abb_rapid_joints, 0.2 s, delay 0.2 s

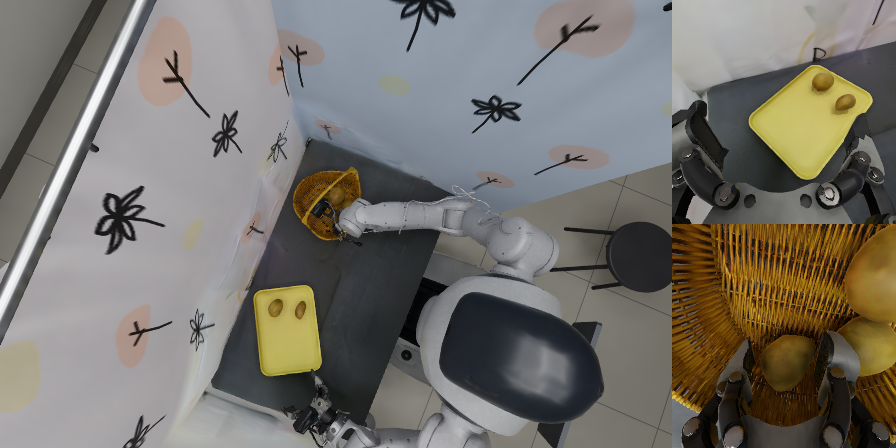R joints -63 -71 62 -91 -67 39 86, 436 -171 33, 22 6 -97, -19 -98 -10, 64. L joints 117 -86 -123 -124 65 -40 -21, 352 354 209, 93 -24 -29, -26 -97 -1, 121. Camera 393 -28 1371, 4 -10 -99, -92 -40 0
T_ROB_R: MoveAbsJ [-62.5,-71.4,62.5,-90.6,-66.8,38.6,85.6], vmax, fine, tool0;
T_ROB_R: g_MoveTo 63.6;
T_ROB_L: MoveAbsJ [117.0,-86.1,-122.8,-123.7,65.4,-39.7,-20.7], vmax, fine, tool0;
T_ROB_L: g_MoveTo 120.6;

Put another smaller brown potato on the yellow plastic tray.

T_ROB_R: MoveAbsJ [-62.5,-71.3,62.4,-90.5,-66.7,38.6,85.6], vmax, fine, tool0;
T_ROB_R: g_MoveTo 49.1;
